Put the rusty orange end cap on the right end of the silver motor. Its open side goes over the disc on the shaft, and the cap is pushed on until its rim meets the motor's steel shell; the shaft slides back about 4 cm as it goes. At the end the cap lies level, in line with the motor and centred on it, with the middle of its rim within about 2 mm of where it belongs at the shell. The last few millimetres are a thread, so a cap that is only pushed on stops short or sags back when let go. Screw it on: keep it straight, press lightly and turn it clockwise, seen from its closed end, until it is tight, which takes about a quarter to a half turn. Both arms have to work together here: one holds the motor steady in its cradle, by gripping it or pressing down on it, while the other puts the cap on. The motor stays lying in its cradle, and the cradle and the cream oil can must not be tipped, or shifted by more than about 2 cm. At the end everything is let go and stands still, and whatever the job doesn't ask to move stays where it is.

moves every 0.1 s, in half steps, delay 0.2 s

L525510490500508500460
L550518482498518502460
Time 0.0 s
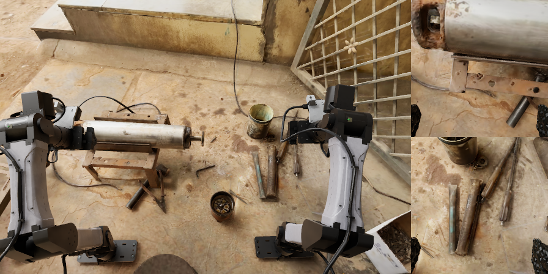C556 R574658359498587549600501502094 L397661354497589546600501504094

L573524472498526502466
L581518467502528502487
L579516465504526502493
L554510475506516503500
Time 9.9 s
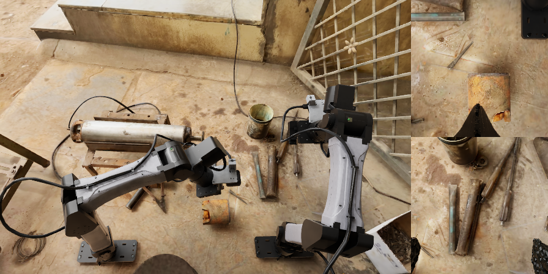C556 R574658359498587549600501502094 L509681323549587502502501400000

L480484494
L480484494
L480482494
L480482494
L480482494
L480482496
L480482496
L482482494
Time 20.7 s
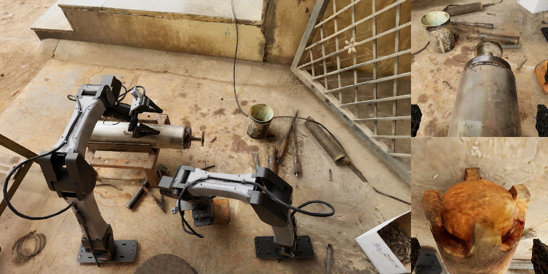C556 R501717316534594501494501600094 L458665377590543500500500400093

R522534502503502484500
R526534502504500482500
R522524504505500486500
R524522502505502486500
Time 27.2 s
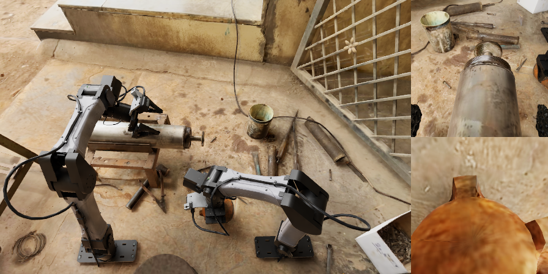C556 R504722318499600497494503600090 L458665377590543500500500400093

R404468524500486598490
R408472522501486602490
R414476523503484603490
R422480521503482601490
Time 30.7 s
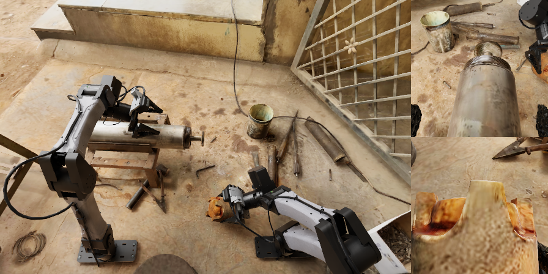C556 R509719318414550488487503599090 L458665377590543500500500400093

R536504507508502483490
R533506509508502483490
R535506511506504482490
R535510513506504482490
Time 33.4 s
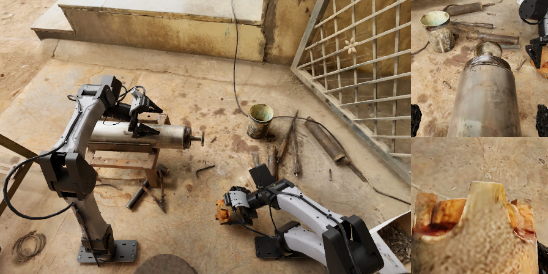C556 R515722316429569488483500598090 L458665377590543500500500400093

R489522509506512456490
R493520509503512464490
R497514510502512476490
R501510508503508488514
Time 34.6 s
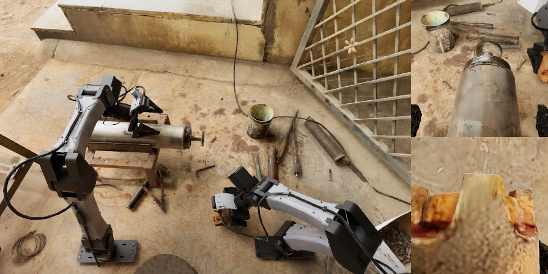C556 R514726317454589494488501599094 L458665377590543500500500400093

R485496507507500460500
R477490508509500463500
R469486507509500467500
R465482509511500469500
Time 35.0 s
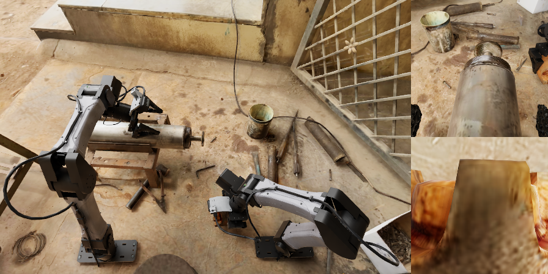C556 R517729316481598494487503599094 L458665377590543500500500400093

R471480512513502467500
R479482512513504463500
R485482513513504461500
R489482513514504459500
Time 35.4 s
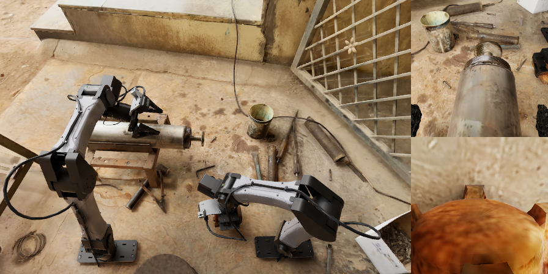C556 R514729315503600496485504599094 L458665377590543500500500400093

R491482511514504459500
R491482509512502457500
R493484507512502457500
R497484506509502471500
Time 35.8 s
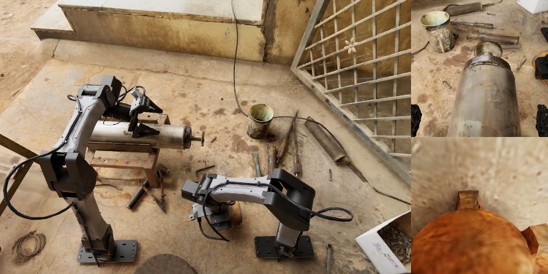C556 R513729316528596501486503599094 L458665377590543500500500400093

R499484506507502485500
R499482506506502497500
R492484505
R486486505
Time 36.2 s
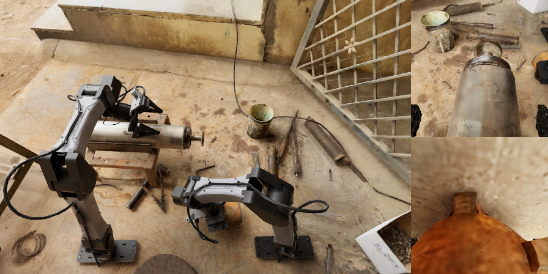C556 R514729316543590503487503599094 L458665377590543500500500400093

R484488505
R484488505
R484488505
R484488503
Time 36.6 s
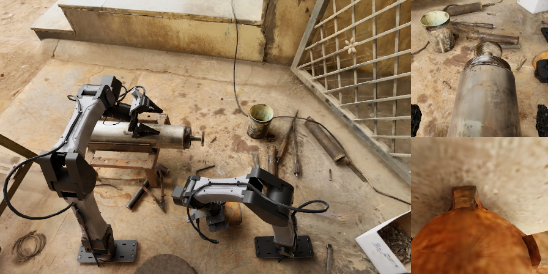C556 R514728316544589503488502599094 L458665377590543500500500400093

R484488503
R486490503
R488492503
R490492503
R488494503
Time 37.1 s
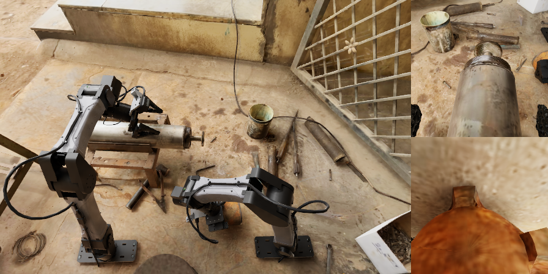C556 R514728316544590504488502599094 L458665377590543500500500400093

R488494503
R488492503
R488494503
R488494503
R488494503
R490494503
R488494503
R480490498
R470488493
R472490494
R484496495
R496500496498502500494
R498500498498502500494
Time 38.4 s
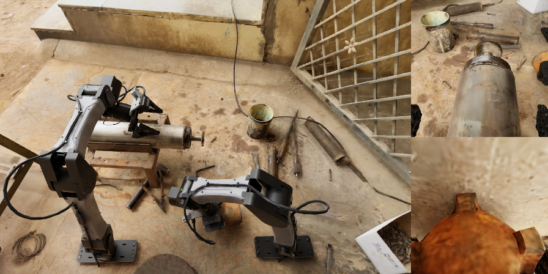C556 R510726316542590505487500599094 L458665377590543500500500400093

R496500498498500500488
R496500500500500500488
R496500500500500500494
R496500500500500500494
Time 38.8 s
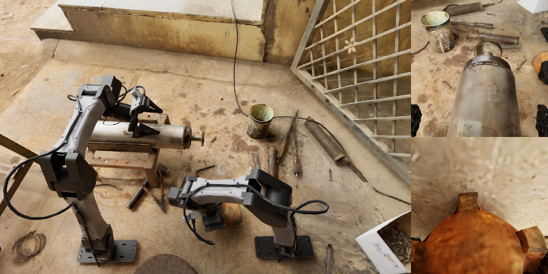C556 R511726315543590505487500599089 L458665377590543500500500400093

R506484503497500510494
R516466505496500520504
R515452509497500536500
R513436513496498548500
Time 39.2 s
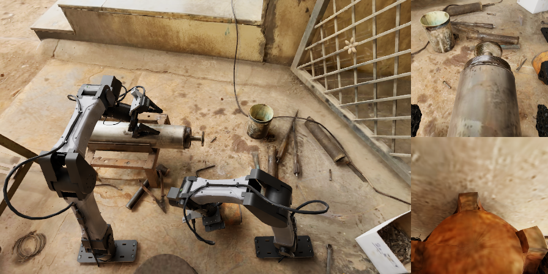C556 R511726315542591505487500599089 L458665377590543500500500400093

R509426517495498554500
R504422518497494556500
R499434514498492552500
R493448509498492546500
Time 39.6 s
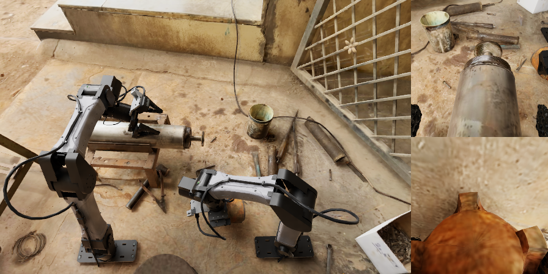C556 R512722317526597503490500599089 L458665377590543500500500400093

R483456507498492542500
R475458508500492542500
R473460510505494539500
R473462512507494533500
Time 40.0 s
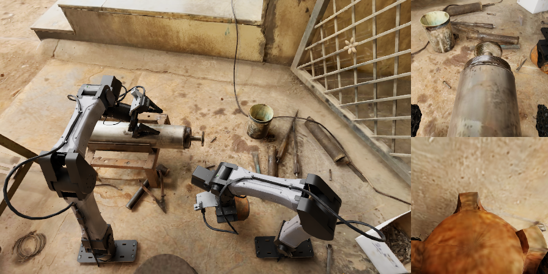C556 R514716318509600499490502599089 L458665377590543500500500400093

R473466512508496527500
R475468512506496525500
R475468512508496525500
R475468512508498525500
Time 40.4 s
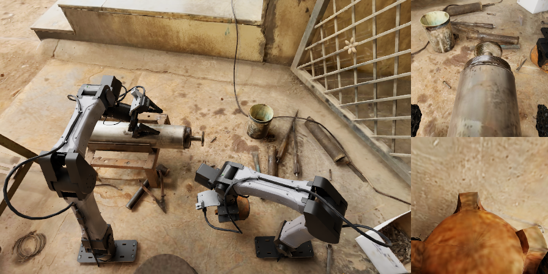C556 R514715318503600499488502599089 L458665377590543500500500400093

R475468512508498525500
R475468512508498525500
R475468512508498525500
R475468512508498525500
R475466512508498525500
R477468512508498521500
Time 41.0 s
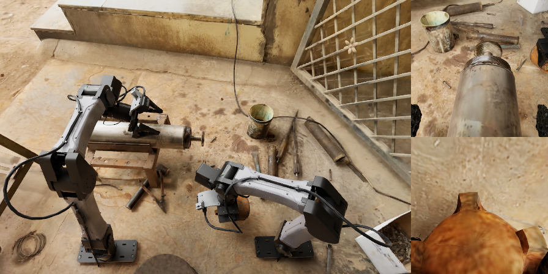C556 R514716318503600498488502599089 L458665377590543500500500400093

R481476510507498517500
R483484509505498512500
R483484509505498512500
R485484509505498512500
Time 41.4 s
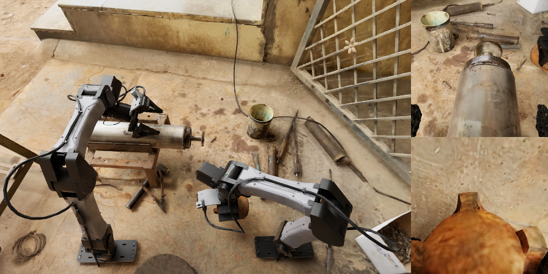C556 R513713319498600500487500599089 L458665377590543500500500400093

R485484509505500510500
R485484509505500510500
R483484509505500510500
R483484509505500510500
R485484509505500510500
R485484509505500510500
R485484509505500510500
R475472512504500526490
R465458515503498540490
R456452516502498552490
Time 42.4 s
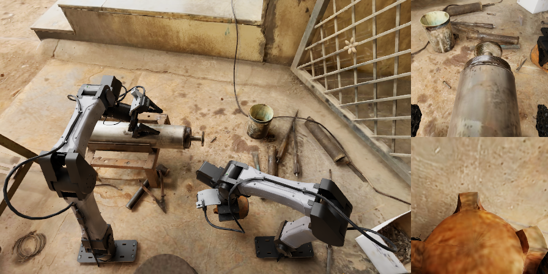C556 R513713319497600500487500599089 L458665377590543500500500400093

R448452516501494560490
R445456511499492564490
R439454513500490568490
R431448514502488574490
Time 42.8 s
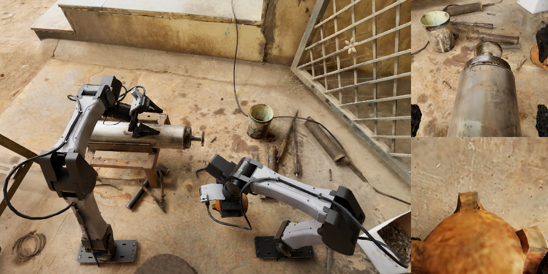C556 R512709320480598499490499599089 L458665377590543500500500400093

R422444517503486579490
R418442519505484585490
R416438519507482587490
R418438519508480591490
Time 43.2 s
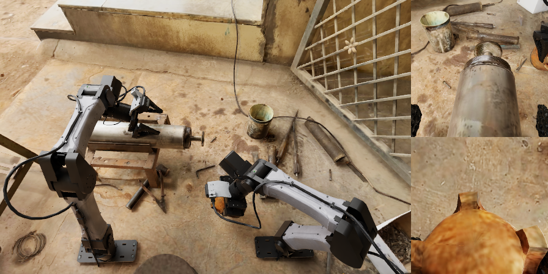C556 R511708320460592495491502600089 L458665377590543500500500400093

R418436517510478595490
R422442517512478597490
R426444516514476598490
R435448512514476598490
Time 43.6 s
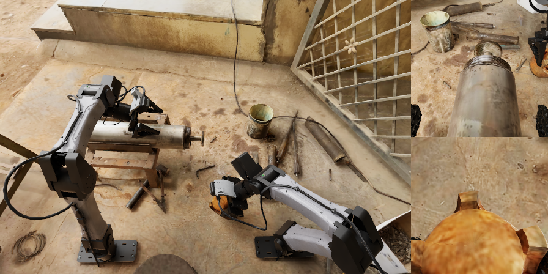C556 R509711321442581492491504600089 L458665377590543500500500400093

R441448511516476598490
R447456508517476586490
R455468504518478570490
R464474503515480554490
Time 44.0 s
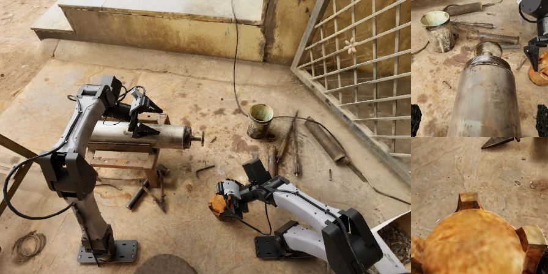C556 R508716322422562491493507600089 L458665377590543500500500400093

R476482500511484537490
R482488496508488525490
R500500500500500500490
R500500500500500500490
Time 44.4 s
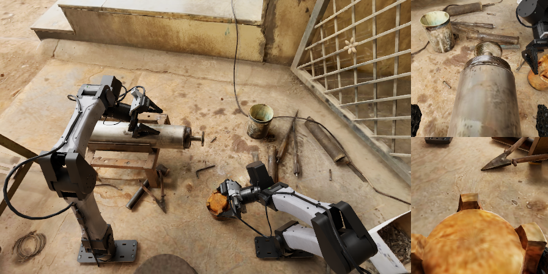C556 R505716322412546490490502599089 L458665377590543500500500400093

hold
hold
hold
hold
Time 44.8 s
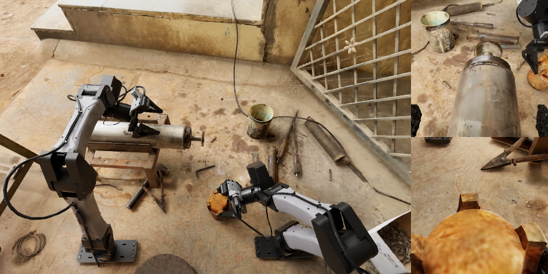C556 R505716322412546490490501599089 L458665377590543500500500400093

R504504500499500506490
R510510501499500512490
R508510499497498512514
R506508499499498510506
R500506496501498506505
R498504496503496506500
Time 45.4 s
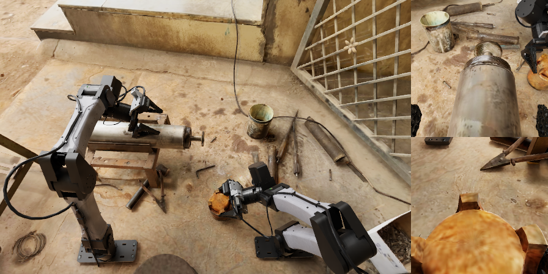C556 R506717322411544490491502600089 L458665377590543500500500400093

R499504494501496506500
R501506494499496506500
R501496492506488495500
R501484492513480483500
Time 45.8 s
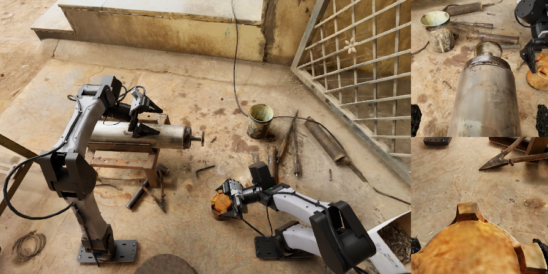C556 R507717323411544491491502600094 L458665377590543500500500400093

R501474492519472471500
R503472494523470466500
R506472495525468462500
R510476495526468460500
